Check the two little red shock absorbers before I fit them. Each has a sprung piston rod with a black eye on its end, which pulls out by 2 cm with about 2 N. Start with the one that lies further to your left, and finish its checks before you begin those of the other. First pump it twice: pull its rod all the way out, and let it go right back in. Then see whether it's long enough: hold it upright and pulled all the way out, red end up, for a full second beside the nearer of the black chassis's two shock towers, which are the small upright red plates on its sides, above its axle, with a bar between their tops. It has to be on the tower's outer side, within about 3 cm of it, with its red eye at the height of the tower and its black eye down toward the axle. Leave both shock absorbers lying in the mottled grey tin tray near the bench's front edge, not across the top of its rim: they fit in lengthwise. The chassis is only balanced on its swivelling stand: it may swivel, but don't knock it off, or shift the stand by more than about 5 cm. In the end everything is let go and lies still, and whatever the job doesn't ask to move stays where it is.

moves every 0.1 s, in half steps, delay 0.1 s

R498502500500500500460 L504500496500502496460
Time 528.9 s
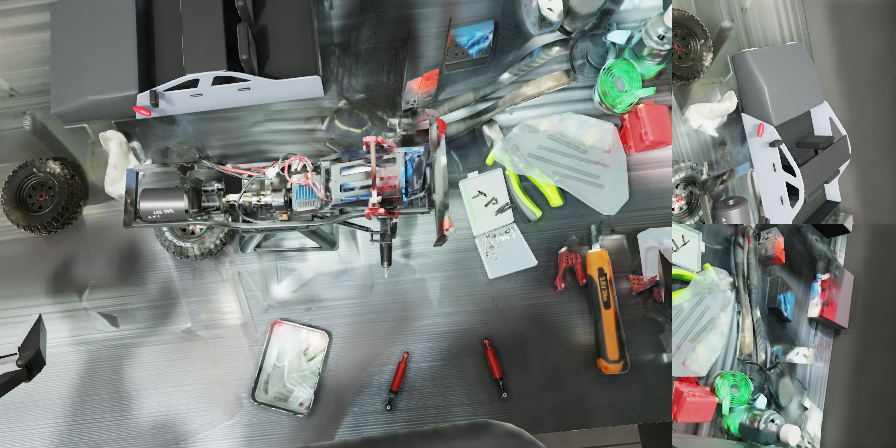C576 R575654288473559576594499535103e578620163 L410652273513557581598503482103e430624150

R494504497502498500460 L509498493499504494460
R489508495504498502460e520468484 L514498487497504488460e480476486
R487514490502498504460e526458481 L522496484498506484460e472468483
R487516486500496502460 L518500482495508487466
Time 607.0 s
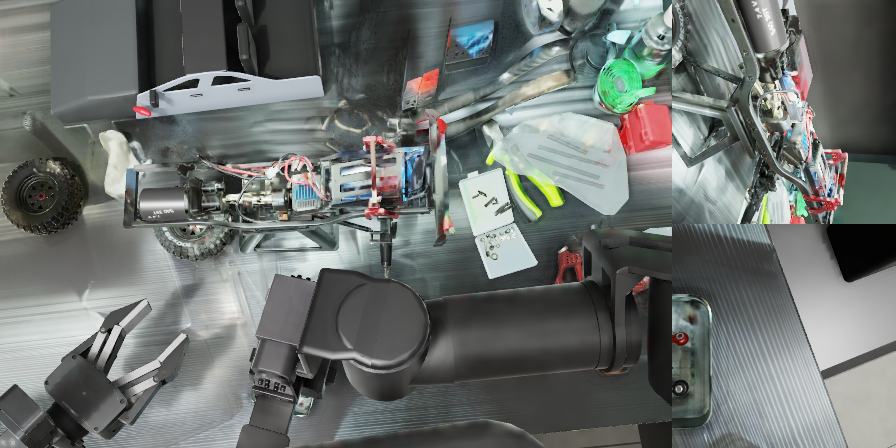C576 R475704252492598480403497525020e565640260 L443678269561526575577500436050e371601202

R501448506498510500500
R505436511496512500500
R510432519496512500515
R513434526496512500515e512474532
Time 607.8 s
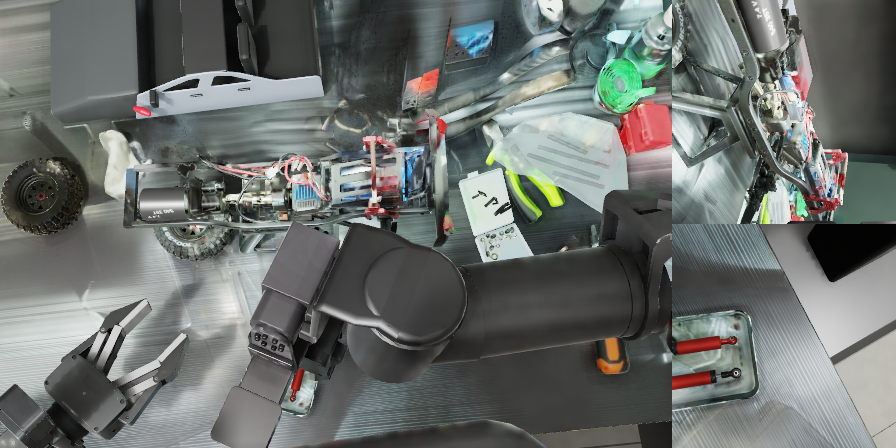C576 R479685258491597477407500538034e569635267 L443678269561526575577500436050e371601202

hold
hold
hold
hold
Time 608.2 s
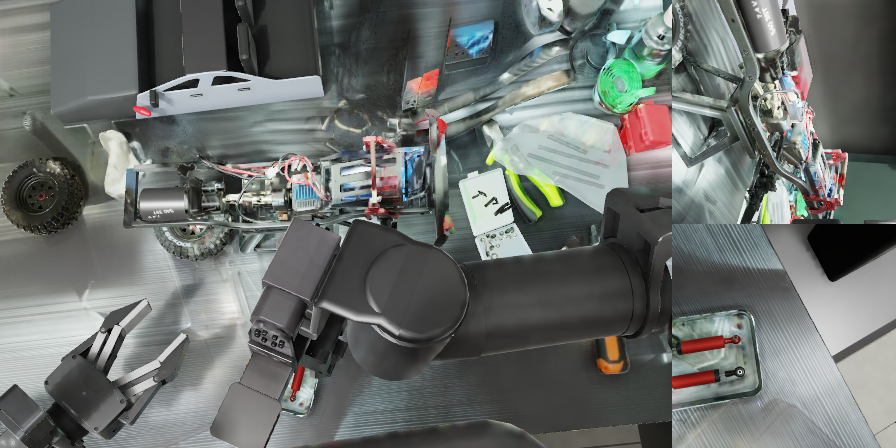C576 R479684258491597477408500538034e569634267 L443678269561526575577500436050e371601202

hold
hold
hold
hold
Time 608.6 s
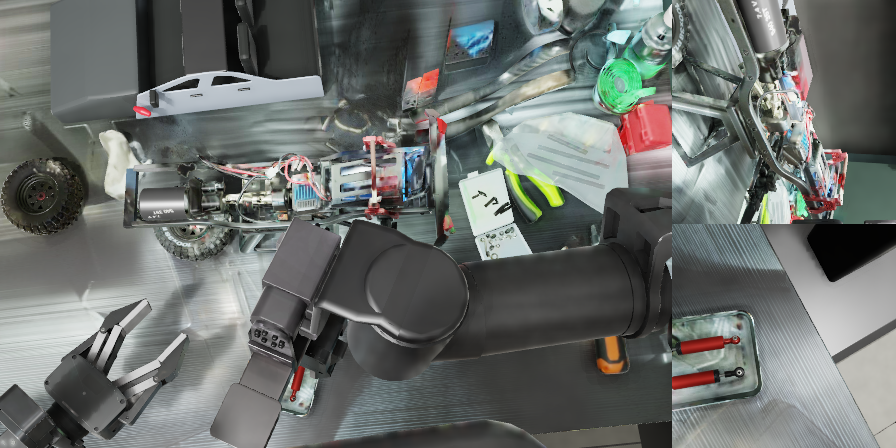C576 R479684258491597477407500538034e569634267 L443678269561526575577500436050e371601202

hold
hold
hold
hold
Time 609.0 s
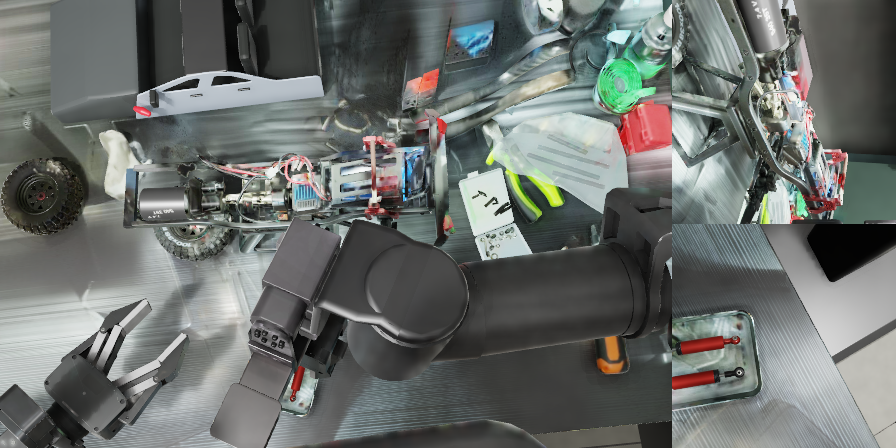C576 R479684258491597477407500538034e569634267 L443678269561526575577500436050e371601202

done
